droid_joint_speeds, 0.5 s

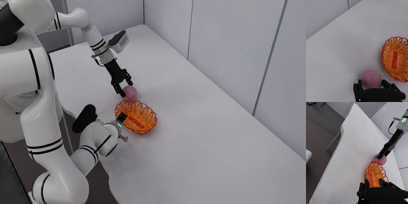R joints -7 105 -135 -97 -130 -25 83, 267 -26 73, 45 63 -63, 73 14 66, 34. L joints -18 -112 95 80 136 68 -141, 377 140 52, 30 -40 -87, -80 -60 0, 62. Camera -63 -815 1013, 36 61 -70, 86 -51 0

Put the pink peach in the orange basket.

[-0.09, -0.16, 0.06, -0.26, 0.01, -0.10, 0.07, 0.45, -0.02, 0.06, 0.11, -0.04, -0.06, -0.10, -0.06, 0.00]
